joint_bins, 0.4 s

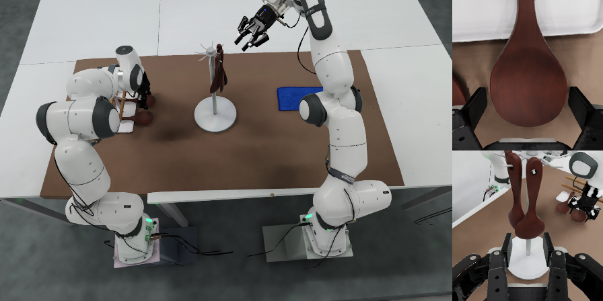R joints 5 54 9 -25 58 62 -94, 592 -74 366, -53 71 -46, 80 60 2, 42. L joints -8 20 -1 -114 1 134 -89, 602 390 8, -2 0 -100, 100 -8 -2, 88. Camera -240 -7 1156, 43 1 -90, -3 -100 -2

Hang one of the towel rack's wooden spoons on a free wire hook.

128 128 128 128 128 128 128 121 128 128 128 128 128 128 128 255
